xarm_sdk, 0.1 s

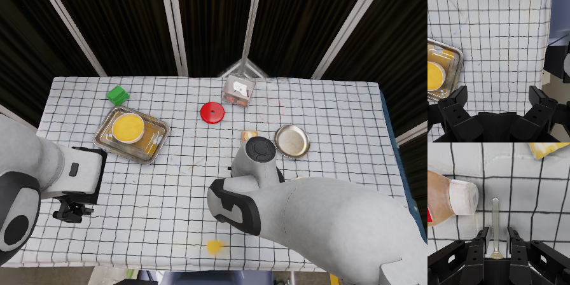R 434 -102 23, -1 6 -100, -100 -5 1, 26. L 332 248 308, 2 -1 -100, -100 -1 -1, 85. Camera 245 -22 853, 37 1 -93, 6 -100 1
right.set_servo_cartesian([434.0, -102.0, 23.0, 179.4, 3.5, -87.2])
right.set_gripper_position(259)
left.set_servo_cartesian([331.6, 247.7, 307.6, -179.1, -0.7, -89.2])
left.set_gripper_position(849)

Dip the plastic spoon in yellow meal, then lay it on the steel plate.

right.set_servo_cartesian([437.3, -106.7, 18.7, 179.6, 2.7, -86.7])
right.set_gripper_position(261)
